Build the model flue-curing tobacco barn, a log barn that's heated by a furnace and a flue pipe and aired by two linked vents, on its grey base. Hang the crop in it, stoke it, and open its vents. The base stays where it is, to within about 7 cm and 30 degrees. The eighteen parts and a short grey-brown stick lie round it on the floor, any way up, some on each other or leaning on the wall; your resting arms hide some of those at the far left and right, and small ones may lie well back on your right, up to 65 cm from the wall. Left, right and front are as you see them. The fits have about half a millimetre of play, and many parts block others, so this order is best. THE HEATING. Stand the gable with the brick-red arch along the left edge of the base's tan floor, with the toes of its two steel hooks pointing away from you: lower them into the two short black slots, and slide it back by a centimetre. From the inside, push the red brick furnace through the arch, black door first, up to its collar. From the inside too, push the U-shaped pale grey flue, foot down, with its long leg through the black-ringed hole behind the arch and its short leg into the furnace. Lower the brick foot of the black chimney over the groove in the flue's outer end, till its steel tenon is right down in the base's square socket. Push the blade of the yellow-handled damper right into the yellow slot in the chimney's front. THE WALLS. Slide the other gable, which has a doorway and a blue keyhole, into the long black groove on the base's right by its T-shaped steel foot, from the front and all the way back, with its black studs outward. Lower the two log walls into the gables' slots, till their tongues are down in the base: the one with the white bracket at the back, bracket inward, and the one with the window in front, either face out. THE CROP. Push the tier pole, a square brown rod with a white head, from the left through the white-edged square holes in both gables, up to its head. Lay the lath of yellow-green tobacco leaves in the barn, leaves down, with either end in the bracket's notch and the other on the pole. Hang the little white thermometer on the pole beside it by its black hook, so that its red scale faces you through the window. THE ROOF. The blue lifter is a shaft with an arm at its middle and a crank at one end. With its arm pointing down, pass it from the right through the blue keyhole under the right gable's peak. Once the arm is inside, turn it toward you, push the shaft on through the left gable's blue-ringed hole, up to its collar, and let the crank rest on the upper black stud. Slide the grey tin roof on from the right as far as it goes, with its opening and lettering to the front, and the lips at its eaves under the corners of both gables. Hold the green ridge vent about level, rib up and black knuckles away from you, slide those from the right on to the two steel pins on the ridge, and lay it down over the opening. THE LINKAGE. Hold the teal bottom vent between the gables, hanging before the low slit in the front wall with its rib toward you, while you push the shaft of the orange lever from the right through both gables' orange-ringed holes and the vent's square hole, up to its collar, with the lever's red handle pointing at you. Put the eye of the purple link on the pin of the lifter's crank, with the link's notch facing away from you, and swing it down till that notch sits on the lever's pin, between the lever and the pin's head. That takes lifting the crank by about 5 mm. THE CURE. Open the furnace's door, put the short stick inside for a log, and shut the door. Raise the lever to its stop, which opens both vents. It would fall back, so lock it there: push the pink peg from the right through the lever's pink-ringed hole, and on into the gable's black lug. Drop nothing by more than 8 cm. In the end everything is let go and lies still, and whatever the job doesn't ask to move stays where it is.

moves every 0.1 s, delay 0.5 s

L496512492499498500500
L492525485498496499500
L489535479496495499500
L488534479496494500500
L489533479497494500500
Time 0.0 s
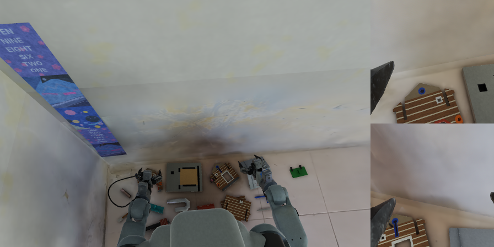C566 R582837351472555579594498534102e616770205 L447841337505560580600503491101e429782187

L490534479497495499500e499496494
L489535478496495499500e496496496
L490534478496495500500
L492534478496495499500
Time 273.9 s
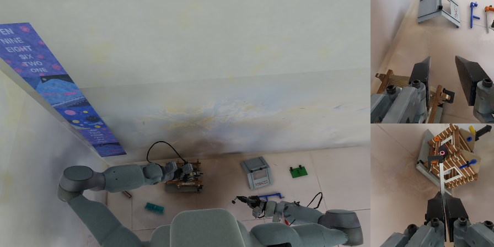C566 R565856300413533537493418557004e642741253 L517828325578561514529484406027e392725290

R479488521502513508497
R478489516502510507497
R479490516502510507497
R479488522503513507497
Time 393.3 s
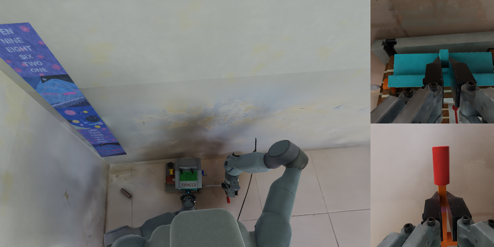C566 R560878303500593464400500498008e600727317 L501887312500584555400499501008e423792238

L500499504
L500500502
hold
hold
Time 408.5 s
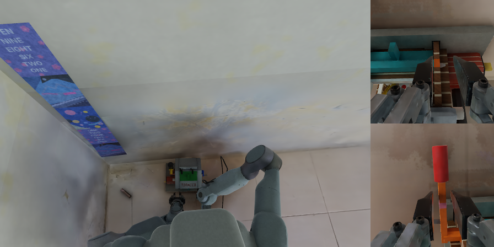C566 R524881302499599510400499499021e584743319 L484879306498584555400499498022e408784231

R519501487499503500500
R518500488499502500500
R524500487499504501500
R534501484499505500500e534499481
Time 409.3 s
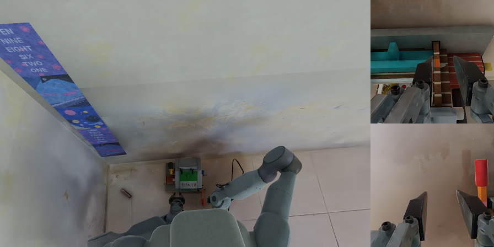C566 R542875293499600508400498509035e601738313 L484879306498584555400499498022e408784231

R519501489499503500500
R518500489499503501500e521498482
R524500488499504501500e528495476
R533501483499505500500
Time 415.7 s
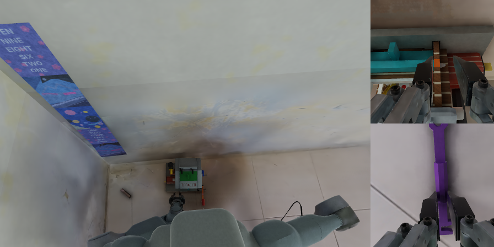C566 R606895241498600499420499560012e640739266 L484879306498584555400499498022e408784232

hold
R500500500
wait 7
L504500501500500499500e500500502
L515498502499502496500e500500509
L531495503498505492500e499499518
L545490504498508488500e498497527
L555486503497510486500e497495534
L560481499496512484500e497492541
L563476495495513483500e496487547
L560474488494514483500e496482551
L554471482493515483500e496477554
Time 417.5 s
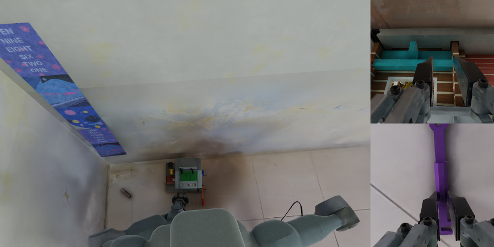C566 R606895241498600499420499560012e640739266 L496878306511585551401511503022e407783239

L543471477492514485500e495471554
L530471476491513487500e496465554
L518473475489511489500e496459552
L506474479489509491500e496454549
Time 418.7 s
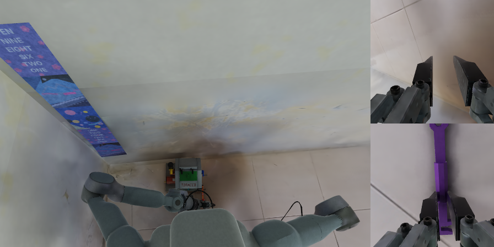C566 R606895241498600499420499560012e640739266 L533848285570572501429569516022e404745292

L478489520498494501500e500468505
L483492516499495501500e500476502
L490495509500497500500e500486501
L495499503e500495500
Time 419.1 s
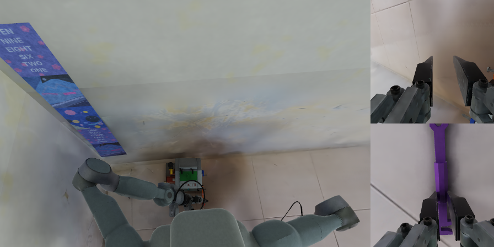C566 R606895241498600499420499560012e640739266 L522841291571571502429571501022e404727300

L498500500
hold
hold
hold
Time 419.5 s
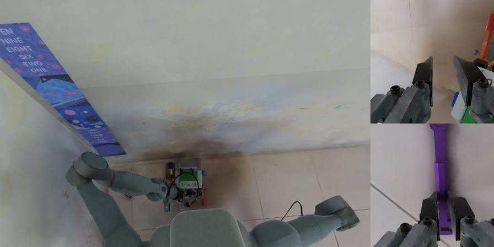C566 R606895241498600499420499560012e640739266 L516837297570571505429571494022e403716301

hold
R500487500
R500474500
R492466513498504503490
R482464527496508506490
R479474540498509507490
R479484540498508508490
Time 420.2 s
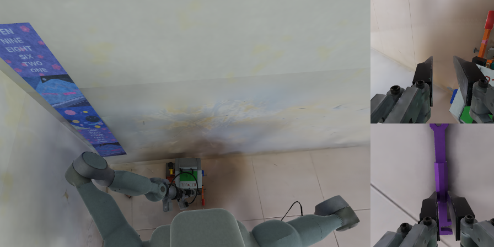C566 R605894241498600499420499560012e642736264 L516838297570571505429570494022e403715301

R482488537498508507490
R491492527500505504490
R489492526499505504490
R486490527497507505490
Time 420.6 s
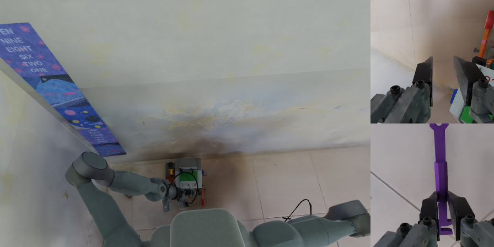C566 R601881247491599494425497566013e645725260 L516837297570571505429570494022e403715301

R484488538498508506490
R492492526499505504490
R492493526499505504490
R487491527497508505490
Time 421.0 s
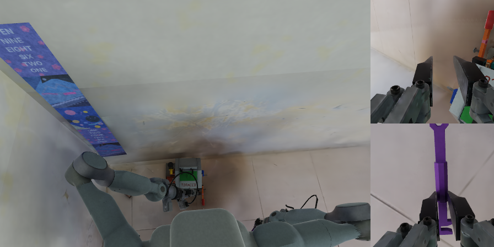C566 R594877256482598490432495573013e646721258 L516837297570571505429570494022e403715301

R483489537498508506490
R489493525499505504490
R488493522499505504490
R480491521497507506490
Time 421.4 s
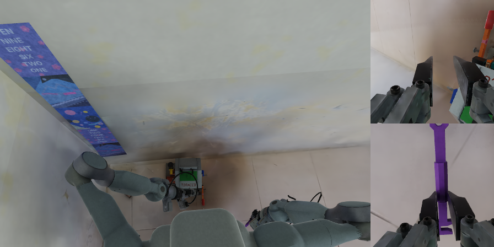C566 R588873266473596488439493579013e646720259 L516837297570571505429570494022e403715301

R476489529497508507490
R486493521498505504490
R484494517499505504490
R475492515497508506490
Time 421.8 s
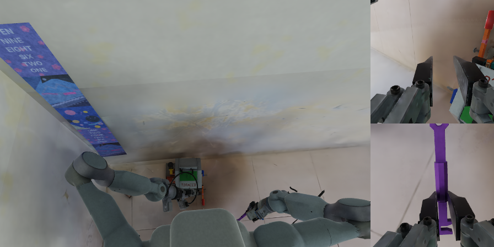C566 R581870275465593487448492585013e646721261 L516837297570571505429570494022e403715301

R469491518497508507490
R481495514499505504490
R480495512498505504490
R473493513497507506490
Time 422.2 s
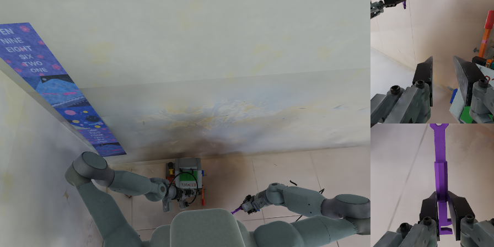C566 R573866283456589487457492590013e645722264 L516837297570571505429570494022e403715301

R467492514497507507490
R480495509498505504490
R480495510498505504490
R473493512497508505490
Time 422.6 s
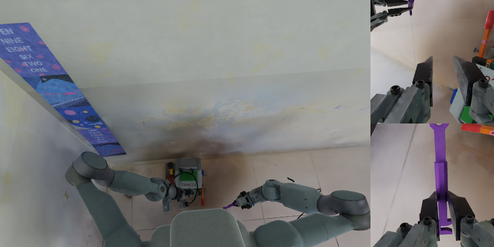C566 R562863288448584488467493594013e643725267 L516837297570571505429570494022e403715301

R469492513497508506490
R479495509498505505490
R483496508499504504490
R484497509499505503490
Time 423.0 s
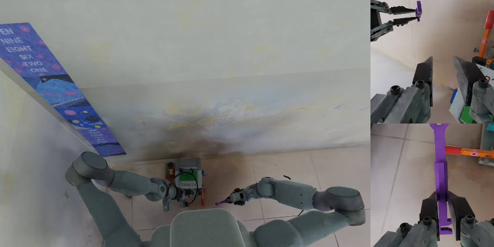C566 R551860292440579489475495597013e642728271 L516837297570571505429570494022e403715301

R484496507499504503490
R488497506499503502490
R490498506499503502490
R492498505499502502490
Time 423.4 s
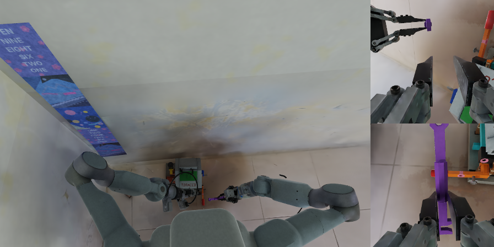C566 R541858296433574491484497599013e640730274 L516837297570571505429570494022e403715301

R494498505499502501490
R494498505500502501490
R494498504500502502490
R493498503
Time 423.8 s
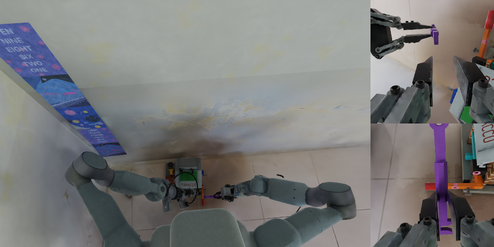C566 R535856297430571493488498599013e639732276 L516837297570571505429570494022e403715301

R496500504500502501490
R499500504
R501500502
R501500502
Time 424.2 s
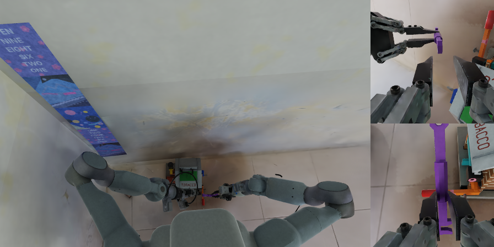C566 R532855298429570494491499600013e638733277 L516837297570571505429570494022e403715301

R501500503
R501500502
R501500502
hold
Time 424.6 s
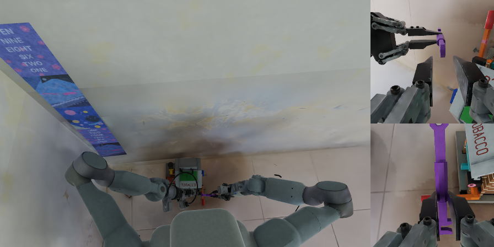C566 R531855299428569495492499600013e638734277 L515837297570571505429570494022e404716302

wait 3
L506506501
L511512501501499501500
L509510500
L508508499
L508509502
L509509501
L507508501
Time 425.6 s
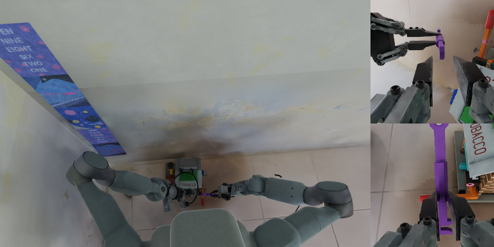C566 R531855299428569495492499600013e638734277 L517840298570571507429570494022e405717302

L507507501
L506507501
L506506501
L506506501
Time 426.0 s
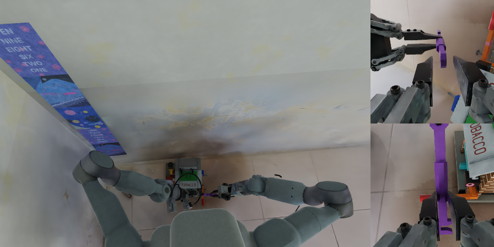C566 R531855299428569495492499600013e638734277 L520843298570571507429570494022e408721304

L505505501
L503504500500500500478
L501502500500500500478
L501501500500501500487
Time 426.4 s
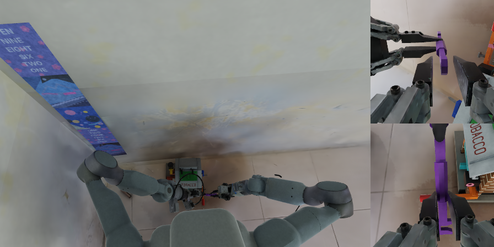C566 R531855299428569495492499600013e638734277 L523845298570571507429570494022e411723305

hold
hold
hold
hold
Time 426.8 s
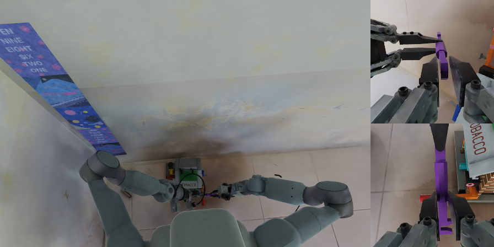C566 R531855299428569495492499600013e638734277 L524846298570571507429570494006e412725306

hold
hold
hold
R500499500500499500514
R500499500500499500510
R499500500500500500508
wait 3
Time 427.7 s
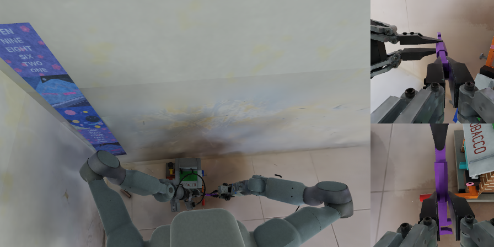C566 R531855299428569495492499600013e638734277 L524846298570571506429570495006e412725306

hold
R508493500
R515485501
R519481503
R517480504
R510488503
R502496502
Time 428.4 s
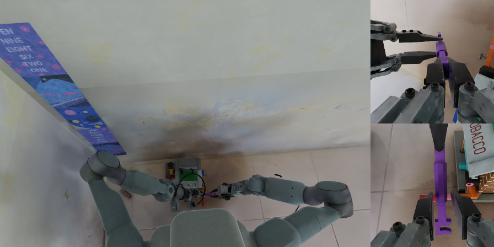C566 R532854299428569494492500600021e639732276 L524846298570572506429570495006e412725306

hold
hold
hold
R491500489500505502506 L499498508497499505496
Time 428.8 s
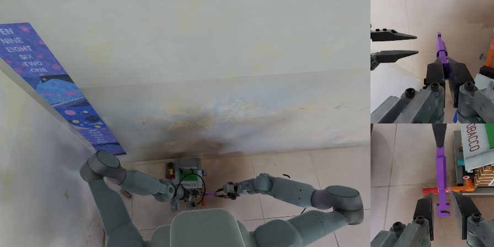C566 R539848300428569495493499600021e642728271 L524846298570571506429570495006e412725306

R482501477501511504506 L499497516495498510496
R483502469499510504500 L503492521497499509495
R482502467499510505500 L500494519496499509495
R479502471500513506500 L496496519494498512496
R483503472498509504500 L498495517497498509495
